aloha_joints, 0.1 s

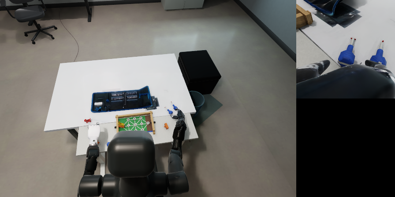R joints -34 -10 -22 22 -50 27 30, 579 -309 46, 60 61 -52, 75 -65 10, 59, tips -34 77 169, -36 153 179, -33 94 115, -52 94 112, -70 99 108. L joints 0 22 1 -29 95 5 -17, 422 307 141, 75 16 -64, 66 -17 73, 30, tips 3 90 164, 5 143 177, 14 99 111, 32 102 111, 50 107 111. Camera -87 -48 1237, 57 -3 -82, -3 -100 2
[-0.002, 0.386, 0.017, -0.505, 1.655, 0.083, -0.298, 0.34, 0.003, 0.090, 0.164, 0.005, 0.143, 0.177, 0.014, 0.099, 0.111, 0.032, 0.102, 0.111, 0.050, 0.107, 0.111, -0.589, -0.183, -0.387, 0.389, -0.873, 0.463, 0.521, 0.68, -0.034, 0.077, 0.169, -0.036, 0.153, 0.179, -0.033, 0.094, 0.115, -0.052, 0.094, 0.112, -0.070, 0.099, 0.108]

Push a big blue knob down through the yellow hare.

[0.001, 0.392, 0.016, -0.502, 1.647, 0.077, -0.290, 0.40, 0.003, 0.091, 0.164, 0.005, 0.143, 0.177, 0.014, 0.099, 0.111, 0.032, 0.102, 0.111, 0.050, 0.107, 0.110, -0.595, -0.187, -0.386, 0.394, -0.872, 0.459, 0.520, 0.65, -0.034, 0.077, 0.169, -0.036, 0.153, 0.179, -0.033, 0.094, 0.115, -0.052, 0.094, 0.112, -0.070, 0.099, 0.108]
